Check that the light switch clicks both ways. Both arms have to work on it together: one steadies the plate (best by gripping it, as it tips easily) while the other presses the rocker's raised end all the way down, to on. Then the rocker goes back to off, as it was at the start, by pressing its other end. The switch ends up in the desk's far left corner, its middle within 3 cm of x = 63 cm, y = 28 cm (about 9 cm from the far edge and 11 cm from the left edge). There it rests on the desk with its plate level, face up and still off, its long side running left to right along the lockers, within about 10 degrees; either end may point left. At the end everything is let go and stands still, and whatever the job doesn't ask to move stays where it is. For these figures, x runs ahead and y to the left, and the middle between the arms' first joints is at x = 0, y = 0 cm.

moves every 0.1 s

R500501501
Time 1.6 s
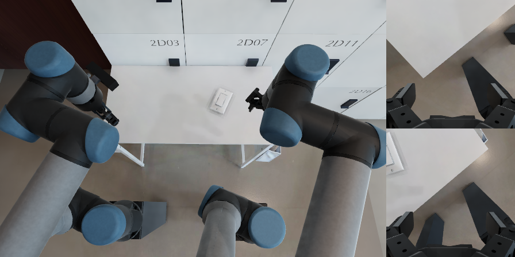C572 R549667311499600498574500433085 L424665315500600500576500435085

R500504505501499499500
R501509510501498498500
R500515516502497496500
R500520520503497495500
R498525523504496494500
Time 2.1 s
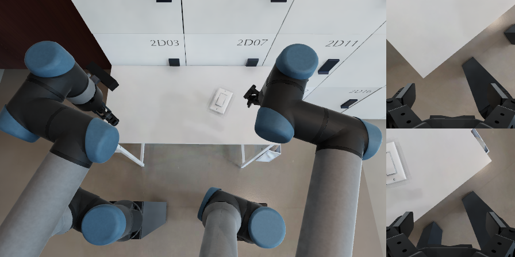C572 R549671318504600503576498436085 L424665315500600500576500435085

R496529526504496494500
R493532528505495493500
R490535529506495493500
R487537527507494492500
R483538526507495492500
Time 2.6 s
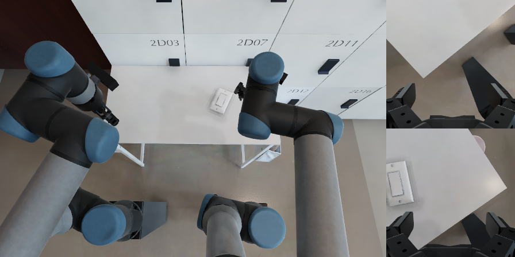C572 R546685332516598513581495441085 L424665315500600500576500435085

R480538524508495492500
R477537521509495493500
R475537517509494493500
R473535513509494493500
R471534509510495494500
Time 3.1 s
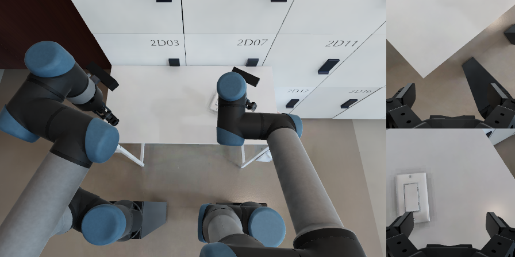C572 R536700342525592530585494448085 L424665315500600500576500435085

R471531504510495495500
R471529499510495496500
R473525495510496496500
R474522492510496497500
R477519490509497497500
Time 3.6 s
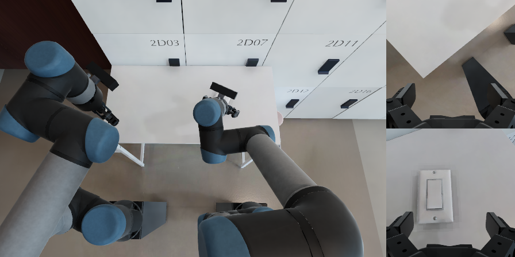C572 R523710343529583547588497453085 L424665315500600500576500435085

R479517488508497498500
R482514487507497499500
R485512488506497499500
R489509489504498499500
R492508491503499499500
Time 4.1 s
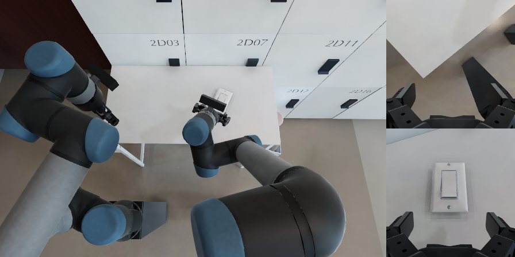C572 R515714340528577557590500456085 L424665315500600500576500435085

R496505493
R499505495
R500503496
R501503496
R501503497
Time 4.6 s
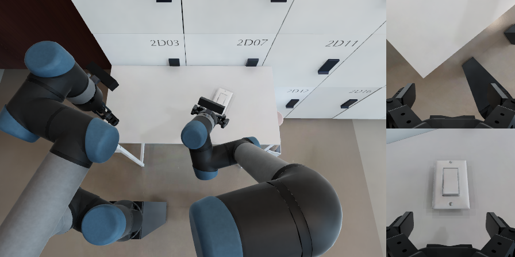C572 R515715339528576558590500456085 L424665315500600500576500435085

R501502497
hold
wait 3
R502507506
R507523518
R512538528
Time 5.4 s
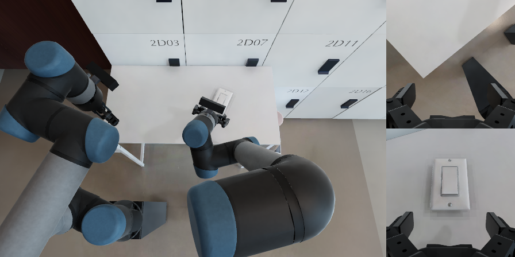C572 R516718340528577558590500456085 L424665315500600500576500435085

R512537526
R506520514
R501506505
hold
hold
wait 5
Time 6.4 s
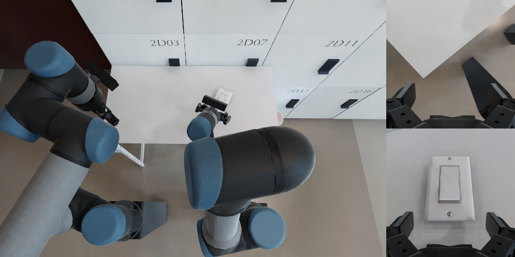C572 R519728346528577558590500456085 L424665315500600500576500435085

R503507507
R507522518
R509528522
R506519513
R502506504
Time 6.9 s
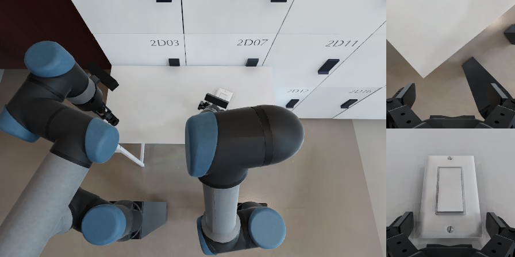C572 R521735352528577558590500456085 L424665315500600500576500435085

hold
hold
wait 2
R500500499500500500460 L501500500500500500460
R500500499500500500460 L502500501500500500460
R500500499500500500460 L502500501500500500460
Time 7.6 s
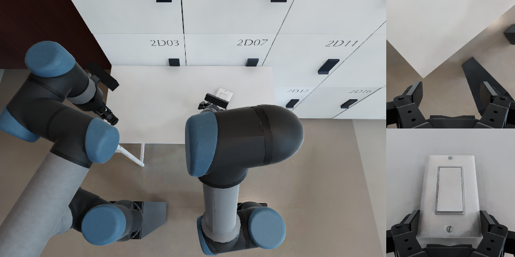C572 R521735352528577558590500456067 L424665315500600500576500435061

R500500500500500500460 L501500501500500500460
R500500500500500500460 L500500500500500500460
R500500500500500500460 L500500500500500500460
L500500500500500500466
L500500500500500500481
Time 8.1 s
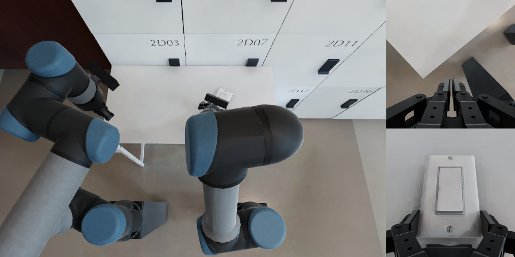C572 R521735352528577558590500456067 L424665315500600500576500435003

L500500500500500500495
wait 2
L504500504
L514501513498499499499
L530504527496498498499
L546508540494496497499
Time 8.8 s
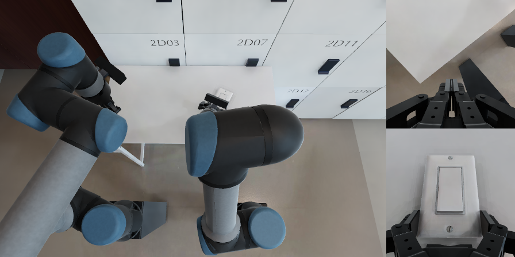C572 R521735352528577558590500456067 L431666321502600497577497436001

L562515549493495497499
L576524555492495497499
L588535557490494498499
L596545555489494499499
L601556550489493499499
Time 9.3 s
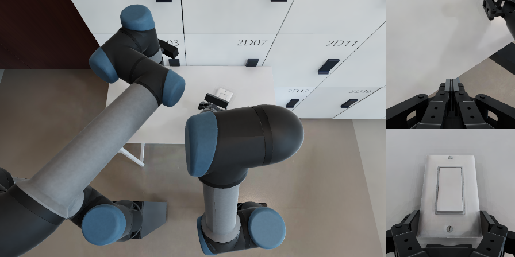C572 R521735352528577558590500456067 L469681343505598483582486445001

L603566542489493500499
L600573532489493501499
L593575521489494502499
L582572512491494502499
L567565506492495502499
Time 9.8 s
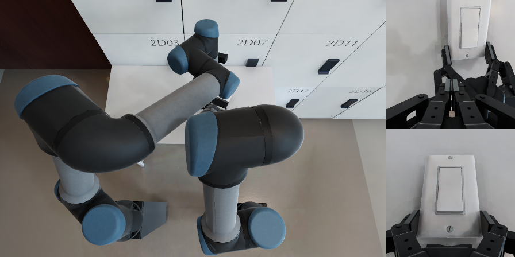C572 R521735352528577558590500456067 L511713353505594468588480456001

L550551502494496502499
L531533500496498501499
L514515499
L504504500
hold
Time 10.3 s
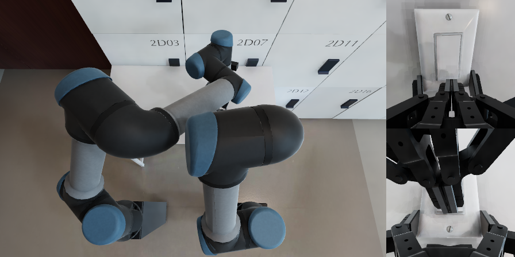C572 R521735352528577558590500456067 L522724353505593464589480459001

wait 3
L500501500
L500502500
L500503500
L500504499
L500504499
L500504499
L499504499
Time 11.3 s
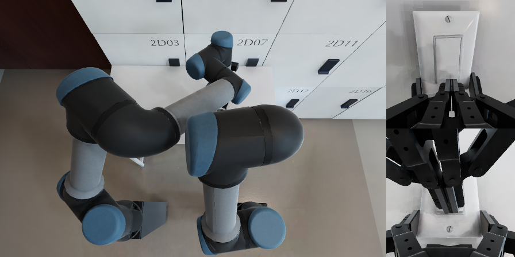C572 R521735352528577558590500456067 L522726353505593464589480459001

L499504499
L499504499
L499504499
L499504499
L499504499
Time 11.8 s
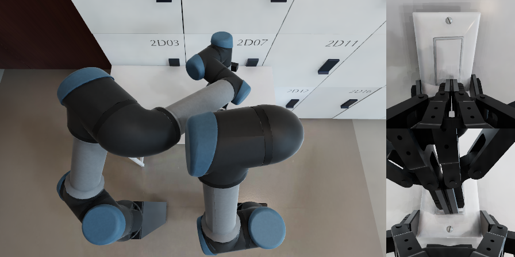C572 R521735352528577558590500456067 L522726353505593464589479459001

L499503499
L499503499
L499503499
L499504499
L499503499
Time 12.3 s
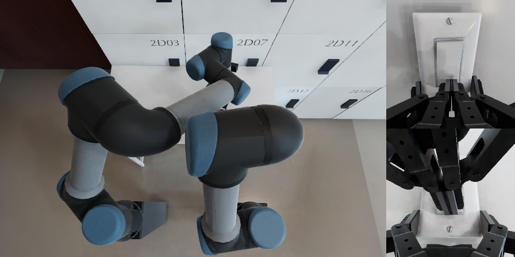C572 R521735352528577558590500456067 L522727353505593464589480459001

L500500500
hold
L500499500
hold
L500496500
L500492500
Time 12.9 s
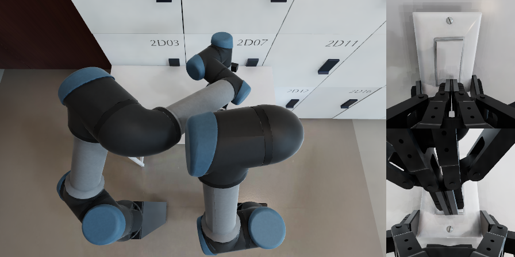C572 R521735352528577558590500456067 L522727353504593463589480460001

L500492500
L500495501
L501497501
L501497501
L501497501
L501497501
L500497501
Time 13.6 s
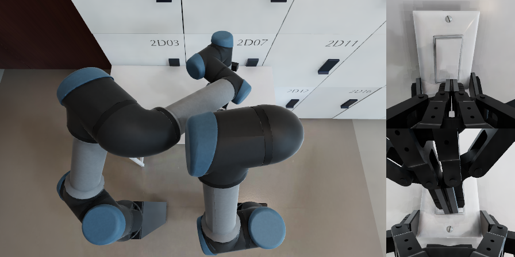C572 R521735352528577558590500456067 L522725353504593463589480460001

L500498501
hold
hold
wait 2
L505499510
L513500529
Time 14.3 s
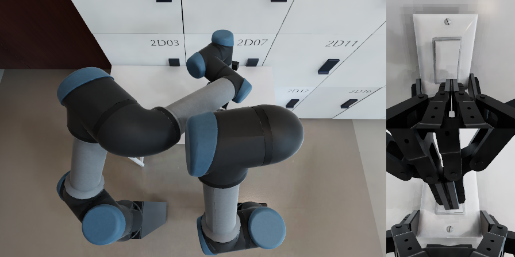C572 R521735352528577558590500456067 L523725354505593463589480459001

L516501537
L509503524
L502503507
L498504499
L499503500
L498504499
L499503500
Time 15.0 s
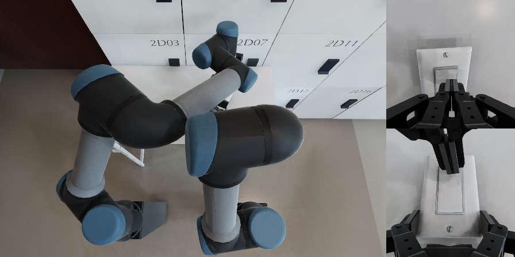C572 R521735352528577558590500456067 L527725363505593464589479459001

L499503500
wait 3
L499502500
L500503500
L500503499
L500503499
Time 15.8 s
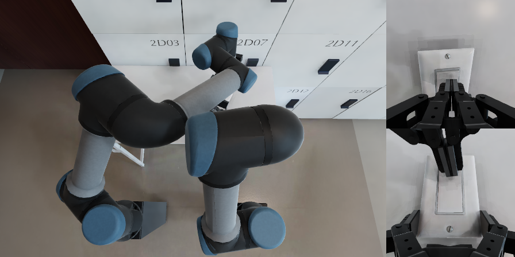C572 R521735352528577558590500456067 L527726363505593463589480459001

L500503499
L500503500
L500503499
L500503499
L500503499
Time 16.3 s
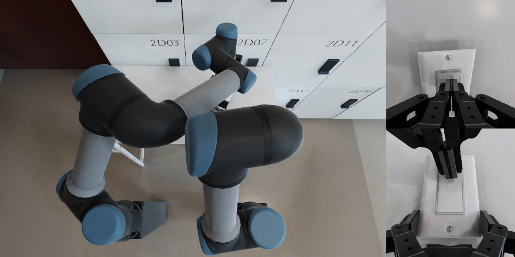C572 R521735352528577558590500456067 L527727363505593464589480459002

L500502499
L500502499
L500503499
L500503500
L500503500
L500500500
hold
L500499500
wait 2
L500484502
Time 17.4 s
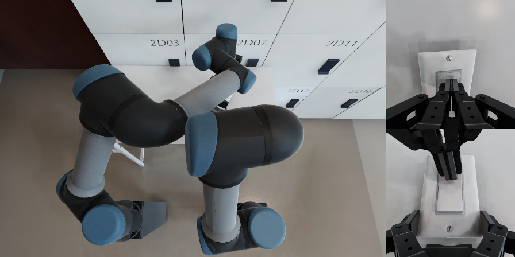C572 R521735352528577558590500456067 L527727363505593463589480460002

L499468505
L480457504504502500499
L462457502507504500499
L448457500510506500499
L448457500509506500499
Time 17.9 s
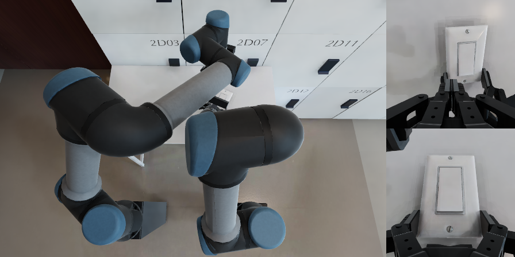C572 R521735352528577558590500456067 L513710364503596471587483454002

L447457500509506500499
L447458499509506500499
L466472500506504500499
L485487499503501499499
L500497500
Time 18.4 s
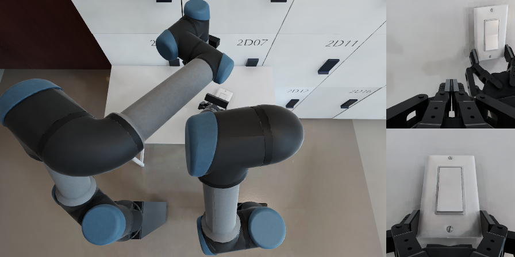C572 R521735352528577558590500456067 L498698365501598479584488447002

L500498499
L500497500
L500498500
L500498500
hold
hold
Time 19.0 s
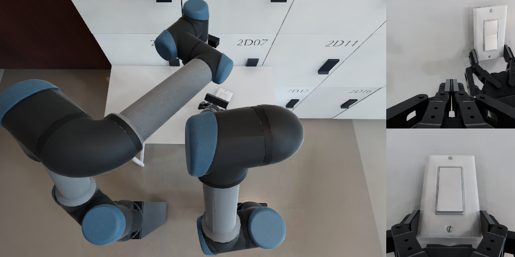C572 R521735352528577558590500456067 L498698365502598480584487447002

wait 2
R500498500500498500490 L496496497501501500499
R499497500 L493493494
R499496500500496500490 L490490492
R498496500500497500490 L490490492501501501499
R498495501500496500490 L489490492
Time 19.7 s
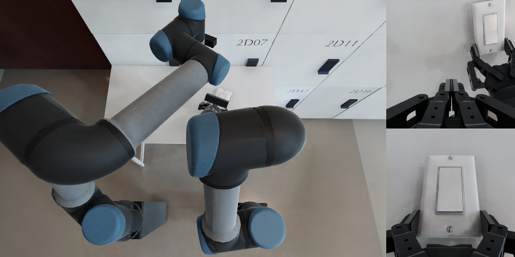C572 R521734352526577559592500460067 L494694362502598481583488446002

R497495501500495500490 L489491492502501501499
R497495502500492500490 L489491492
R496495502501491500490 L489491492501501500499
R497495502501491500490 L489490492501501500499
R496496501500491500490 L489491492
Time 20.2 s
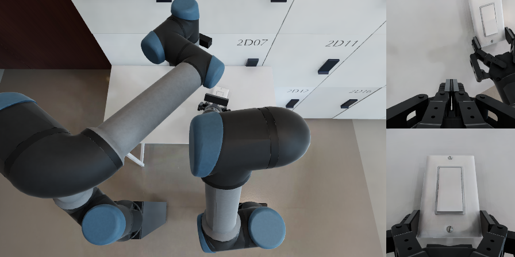C572 R519733353519577561596500472067 L489690359502599483583489445002

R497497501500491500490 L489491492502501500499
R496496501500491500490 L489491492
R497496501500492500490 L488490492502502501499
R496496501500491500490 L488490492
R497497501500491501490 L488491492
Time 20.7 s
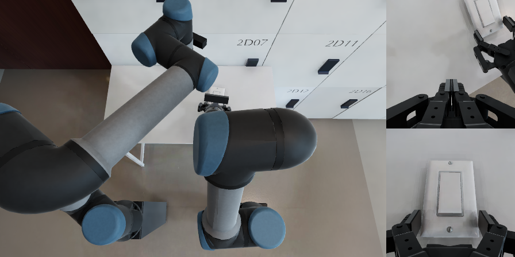C572 R517732354511577563599499484067 L485685356501599485582491443002

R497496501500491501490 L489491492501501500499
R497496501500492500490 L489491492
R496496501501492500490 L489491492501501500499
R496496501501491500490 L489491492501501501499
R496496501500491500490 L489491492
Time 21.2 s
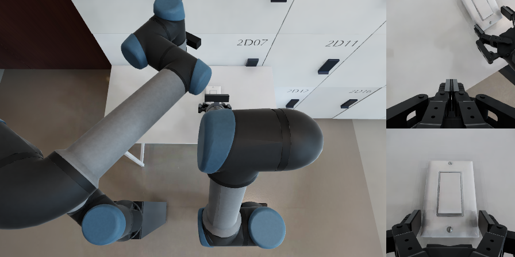C572 R515730355500577564600500499067 L480680353501599487581492442002

R497496501500491500490 L489491492502501501499
R497497501500491500490 L489491492
R497496501500491500490 L488491491502502500499
R496496501500491500490 L489491492
R496495501500492500490 L489491492
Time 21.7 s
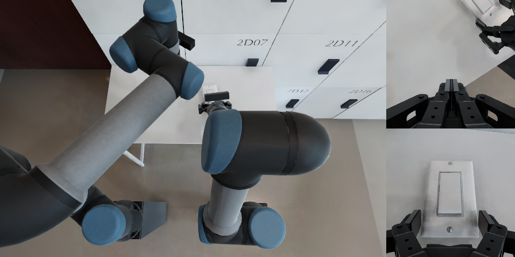C572 R514729355491577563599500513067 L475676349501599490580493441002

R496496501501492500490 L489491492501501501499
R497496501500491500490 L489491492
R497496502500491500490 L489491492502501500499
R497496502500491500490 L489491492
R496496502501492500490 L488491492501501500499
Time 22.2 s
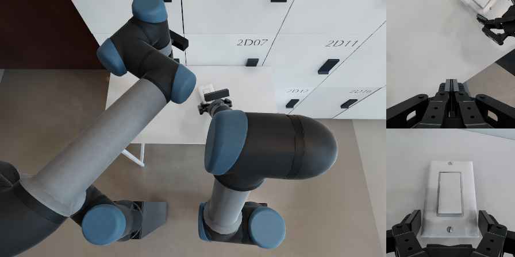C572 R512728356484577562597500526067 L470672346501600492580494440002

R496495502501491500490 L489491492501501501499
R496495502500491500490 L489491492
R497495502500491500490 L489491492501501501499
R497495502500492500490 L489492492501502501499
R497495503501491500490 L489492492
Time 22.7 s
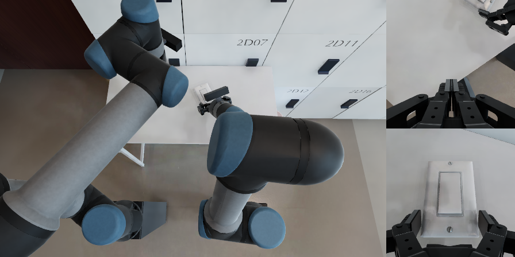C572 R510727356474577558592500540067 L465667343500600493579496438002

R497495503501491500490 L489491492501501500499
R497495503501491500490 L489491492501501500499
R496495503501492500490 L488491492
R496494503501491500490 L488491492501501501499
R497495503500491500490 L489491492502501501499
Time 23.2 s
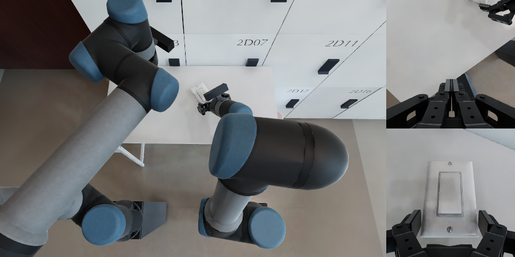C572 R508726356467577555586500551067 L460662340501600495578496438002

R497494503500491500490 L489491492
R497495503501492500490 L490492492
R497495502501492500490 L490492493501501500499
R498496502501493500490 L491493494
R498495503500494500490 L492493494
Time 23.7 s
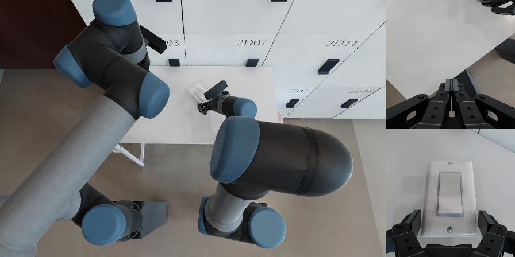C572 R506725357460577549578500563066 L456658336501600498577498436002

R498495503501495500490 L493495495
R498495503501496500490 L494496496501501501499
R499496502501496500490 L494496497
R499497502500496500490 L495495497
R499496502500496500490 L495496497
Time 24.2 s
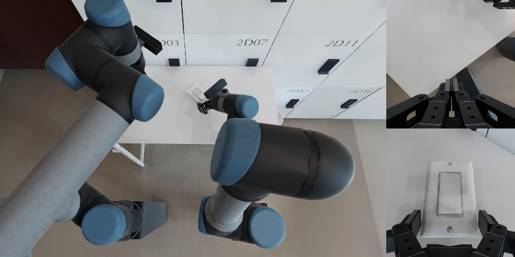C572 R505724357456577546573500568066 L453656334500600499577499436002

R499496502501496500490 L496496497
R499496502501497500490 L496496498501501500499
R500497502501497500490 L497496498
R500497502 L496497498
R500496502501497500490 L497498498
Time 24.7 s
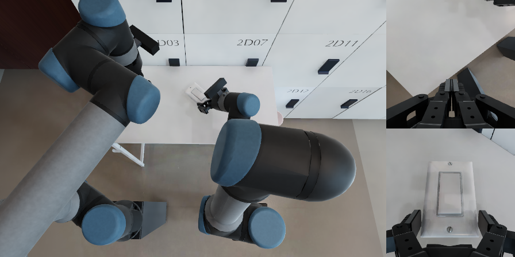C572 R505724357454577545570500571066 L451654333500600499576499435002

R499496502 L497498498
R499497502500498501490 L497498499
R499497502500498501490 L497498499
R499497502 L498498499
R500497502 L498498499
